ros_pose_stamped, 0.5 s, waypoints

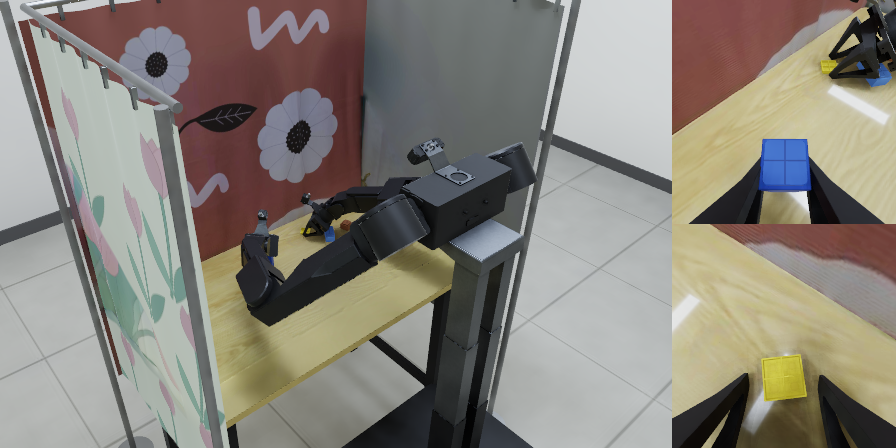R 659 -57 16, 55 40 -73, 59 -80 0, 54. L 579 167 102, 59 -58 -57, -71 -71 -1, 31. Camera -789 1011 1269, 64 -52 -56, -64 -77 0
right_pose: {position: {x: 0.6594, y: -0.0574, z: 0.0164}, orientation: {x: -0.884, y: -0.292, z: -0.348, w: 0.113}}
right_gripper: {position: 0.0542}
left_pose: {position: {x: 0.5790, y: 0.1669, z: 0.1019}, orientation: {x: 0.817, y: -0.340, z: 0.431, w: 0.174}}
left_gripper: {position: 0.0306}

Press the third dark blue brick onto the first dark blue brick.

right_pose: {position: {x: 0.6595, y: -0.0575, z: 0.0164}, orientation: {x: -0.884, y: -0.292, z: -0.348, w: 0.113}}
right_gripper: {position: 0.0551}
left_pose: {position: {x: 0.5775, y: 0.1626, z: 0.0998}, orientation: {x: 0.816, y: -0.342, z: 0.431, w: 0.179}}
left_gripper: {position: 0.0000}
